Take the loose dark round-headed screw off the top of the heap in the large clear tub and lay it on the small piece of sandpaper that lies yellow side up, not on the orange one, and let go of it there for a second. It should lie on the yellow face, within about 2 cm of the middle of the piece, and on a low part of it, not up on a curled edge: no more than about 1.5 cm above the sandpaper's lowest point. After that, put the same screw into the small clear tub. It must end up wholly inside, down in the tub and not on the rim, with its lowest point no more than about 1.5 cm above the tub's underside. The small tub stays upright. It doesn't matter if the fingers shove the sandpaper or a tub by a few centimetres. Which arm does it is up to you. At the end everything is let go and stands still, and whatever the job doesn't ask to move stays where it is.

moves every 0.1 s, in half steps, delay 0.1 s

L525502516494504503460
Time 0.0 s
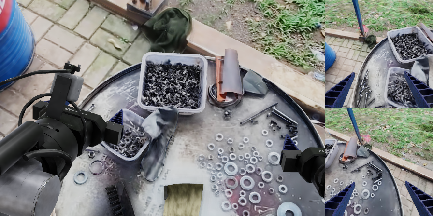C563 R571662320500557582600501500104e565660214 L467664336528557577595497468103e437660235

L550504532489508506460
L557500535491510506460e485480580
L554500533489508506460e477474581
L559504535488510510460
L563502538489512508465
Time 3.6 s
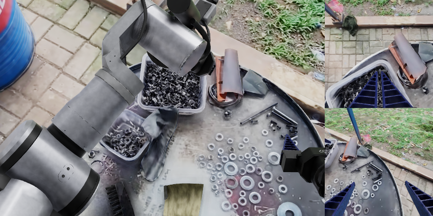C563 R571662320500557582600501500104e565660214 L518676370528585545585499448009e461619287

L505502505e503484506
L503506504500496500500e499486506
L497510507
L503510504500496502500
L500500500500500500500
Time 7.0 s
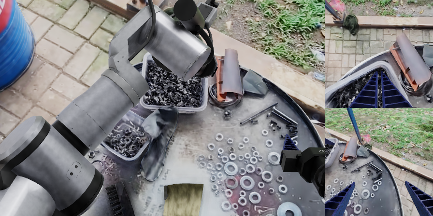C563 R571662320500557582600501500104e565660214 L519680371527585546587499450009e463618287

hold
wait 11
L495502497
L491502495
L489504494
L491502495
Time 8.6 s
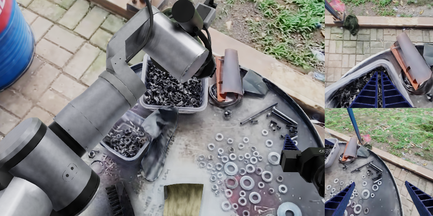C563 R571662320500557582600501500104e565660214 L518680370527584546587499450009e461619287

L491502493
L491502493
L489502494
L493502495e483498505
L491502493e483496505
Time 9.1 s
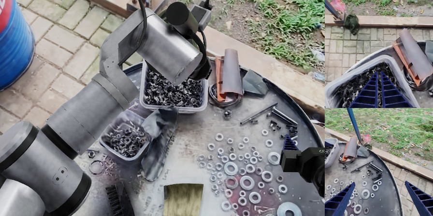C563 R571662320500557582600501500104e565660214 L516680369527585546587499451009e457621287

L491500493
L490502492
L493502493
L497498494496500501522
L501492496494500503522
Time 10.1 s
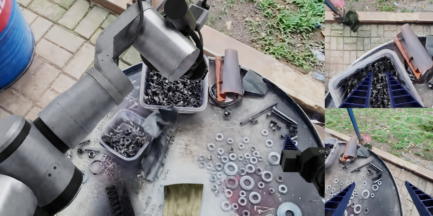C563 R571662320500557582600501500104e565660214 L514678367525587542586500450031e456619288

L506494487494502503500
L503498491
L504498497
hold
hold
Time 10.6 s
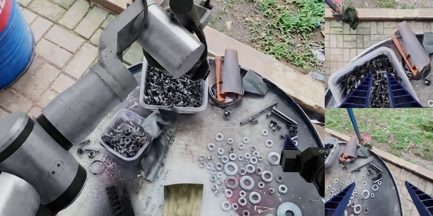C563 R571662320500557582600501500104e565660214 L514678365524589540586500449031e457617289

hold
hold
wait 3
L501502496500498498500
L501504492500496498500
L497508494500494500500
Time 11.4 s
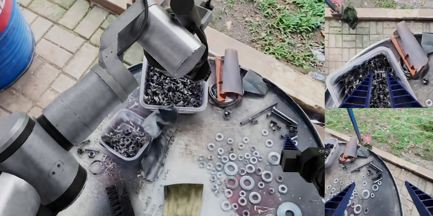C563 R571662320500557582600501500104e565660214 L515678364524589540587499450031e457618289

L495510497
L497514496
L500514498
L500512500
L498512500
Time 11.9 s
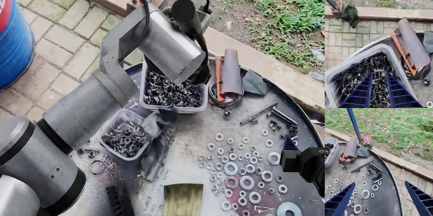C563 R571662320500557582600501500104e565660214 L514680363524589540588499452031e457619288

L498512500
L498510500
L498512498
L500500500
hold
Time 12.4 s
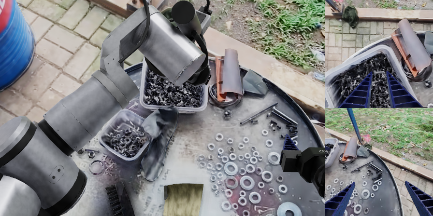C563 R571662320500557582600501500104e565660214 L515680364524588541587499452031e457620288

hold
hold
L500502500502500500480
L500502500502500500480
L498502502500500500488
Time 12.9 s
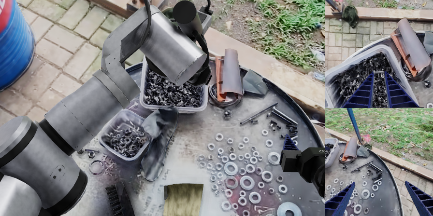C563 R571662320500557582600501500104e565660214 L515680364524588541587499451018e457619288

L498502502500500500493
L500502500500500500493
L500502498500500500493
hold
hold
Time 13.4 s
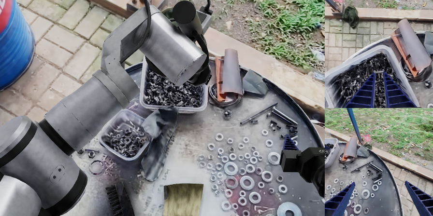C563 R571662320500557582600501500104e565660214 L515680364524588541587499451018e456620288

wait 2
L499472480
L497442460
L504436451
L504448442500502498490
L502458439
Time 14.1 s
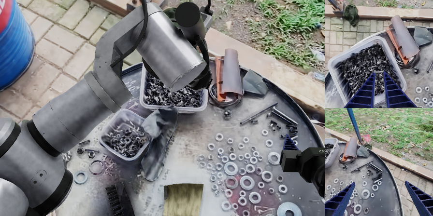C563 R571662320500557582600501500104e565660214 L513671353522589539588499452018e451621288

L504468465502502500504
L503484459500502500500
L498492441498500500490
L500494429
L500494455500502500504
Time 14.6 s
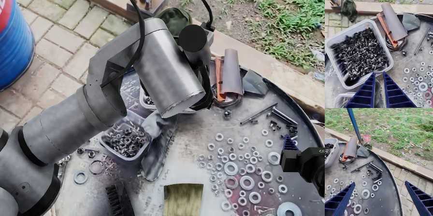C563 R571662320500557582600501500104e565660214 L513668339522590538588499452018e446624287

L500496455e478494502
L498496441500500500490e472492503
L500498429
L502498453500502500504
L500498453e487488504
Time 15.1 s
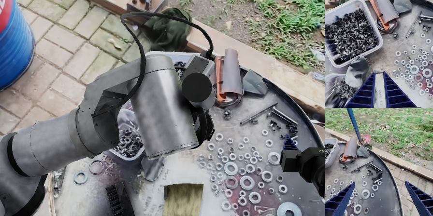C563 R571662320500557582600501500104e565660214 L512668325521591537588499452018e441626286

L500496439498500500490e483482509
L500496429
L500496455502502502504
L500500453
L502502439498502500490e493480509
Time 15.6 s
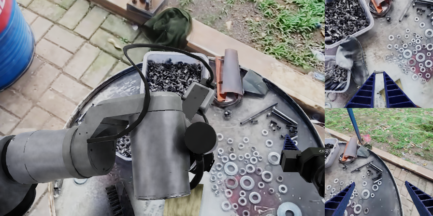C563 R571662320500557582600501500104e565660214 L511669312520591536588499453018e439625286

L502504427e494476513
L499496460502502502504
L501516459
L502532455e498496502
L499538447498502500490e497490505
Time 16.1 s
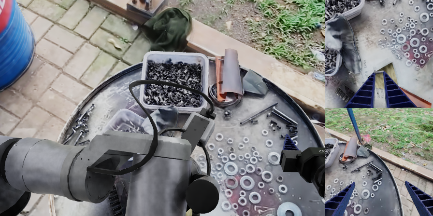C563 R571662320500557582600501500104e565660214 L511674297520592534588499453018e438624286

L498522468
L503524483500502500504
L505528491e497484507
L503528493e496476511
L500518502502502500490
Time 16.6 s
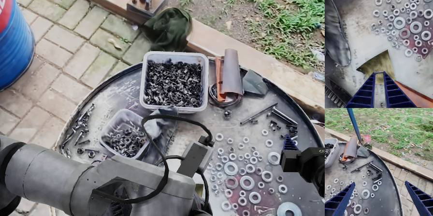C563 R571662320500557582600501500104e565660214 L511681292519592533588499452018e437623287

L502514502
L500512500502500500504
L502510500e504478510
L504510497e504472513
L501506504502502500490
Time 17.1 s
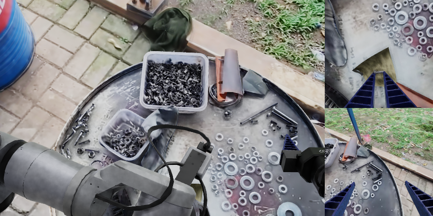C563 R571662320500557582600501500104e565660214 L511685291519592533588499452018e437621288

L502508502
L503504504500500500504
hold
L504498501e503488506
L504498501502500498490e503488506
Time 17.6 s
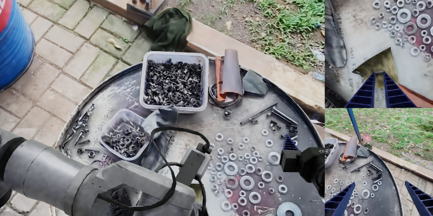C563 R571662320500557582600501500104e565660214 L510686291519593533588499452018e437619289

L503496504
L502498500500502500504
hold
L502498502
L502498502500498500490
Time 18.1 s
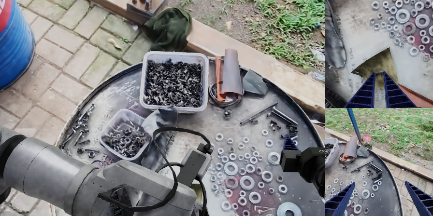C563 R571662320500557582600501500104e565660214 L511686291519592533588499452018e437618289

hold
L500500500500500500504
hold
hold
L500502498500500500490
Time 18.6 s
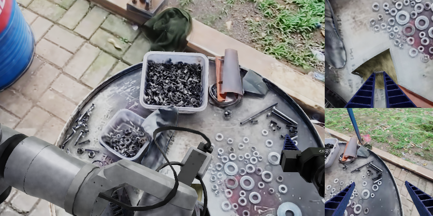C563 R571662320500557582600501500104e565660214 L511686291519592533588499452018e438618289

hold
L500500498500500500504
hold
hold
L500500500500500500490
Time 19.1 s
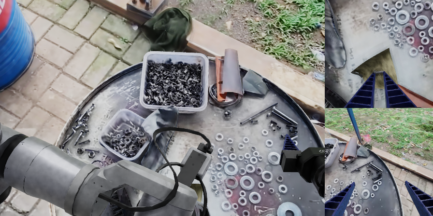C563 R571662320500557582600501500104e565660214 L511686291519592533588499452018e438618289

L500504500
L500506500500500500504
L500508500
L500508500
L500508500500500500490
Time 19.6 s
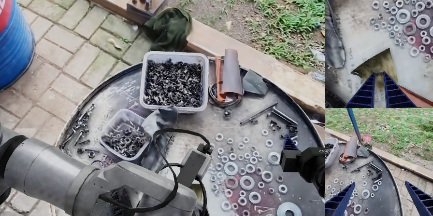C563 R571662320500557582600501500104e565660214 L511687291519592534588499452018e438618289

L502508500e503488506
L500508500500500500504e503488506
L500500500
L500500500
L500500500500500500490
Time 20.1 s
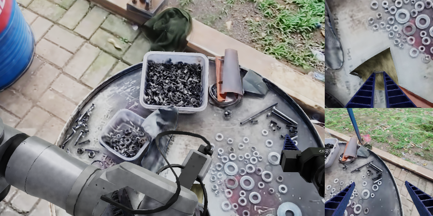C563 R571662320500557582600501500104e565660214 L511688291520592534588499452018e438617290

hold
L500498500500500500514
L498496500500500500505
L498484500500500500511
L500472502500500500507
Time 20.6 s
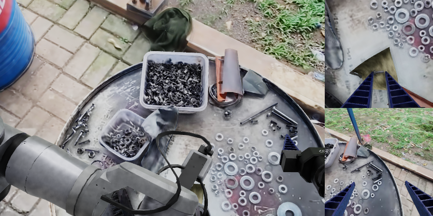C563 R571662320500557582600501500104e565660214 L511687291519592533588499452026e438616290

L503478504502500498506
L503490504
hold
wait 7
L498504502
L499508504500500502500
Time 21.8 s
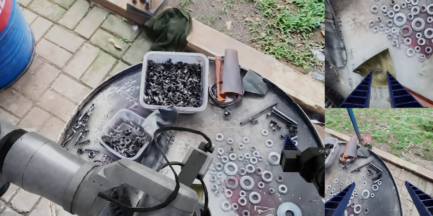C563 R571662320500557582600501500104e565660214 L511684291521592534588498452032e438615290

L499512504
L500514502
L500514498e505494503
L497512496e505492503
L498508500
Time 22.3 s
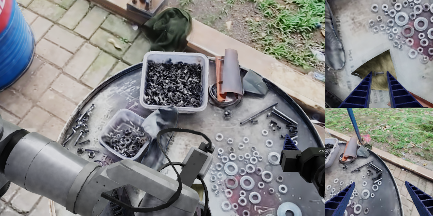C563 R571662320500557582600501500104e565660214 L511686292520592534588499452032e438615290

L498508500
L500508500
L500510498
L500510498
L498510498
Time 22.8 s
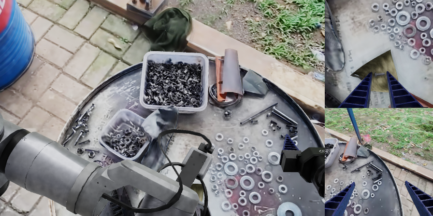C563 R571662320500557582600501500104e565660214 L511688292520592535588499452032e438615290

L498510498
L500500500
L500500500500500500500
hold
hold
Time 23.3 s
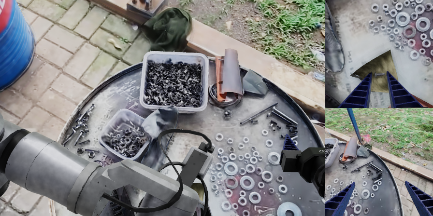C563 R571662320500557582600501500104e565660214 L512687293520591535588499452032e438615290

L498504498500500500479
L498504498500500500479
L497502496498500500487
L500502498498500500493
L500502500500500500493
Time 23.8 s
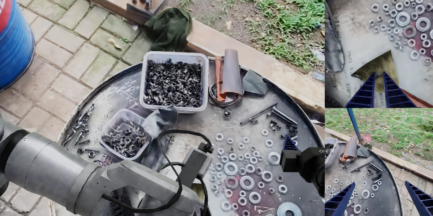C563 R571662320500557582600501500104e565660214 L512688292520592535588499452018e438615290

L500500500500500500493
hold
hold
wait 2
L498468500
L498438502
